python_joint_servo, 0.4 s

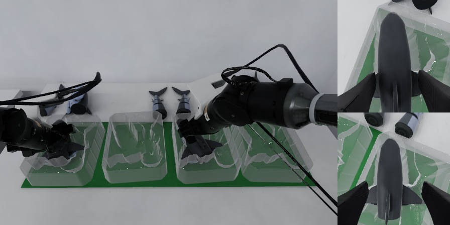R joints 39 102 -70 -20 35 27, 364 -59 102, 49 13 -86, 40 -91 9, 73. L joints 2 90 -44 5 19 -25, 352 321 62, 50 8 -87, 33 -94 10, 58. Camera 7 26 507, 72 -1 -70, -1 -100 0
right.servo_j([0.688, 1.787, -1.220, -0.350, 0.608, 0.466])
right.gripper.move(0.073)
left.servo_j([0.034, 1.573, -0.776, 0.093, 0.330, -0.438])
left.gripper.move(0.058)

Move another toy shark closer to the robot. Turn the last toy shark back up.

right.servo_j([0.369, 1.853, -1.501, -0.115, 0.798, 0.142])
right.gripper.move(0.074)
left.servo_j([-0.077, 1.559, -1.069, 0.301, 0.685, -0.590])
left.gripper.move(0.074)
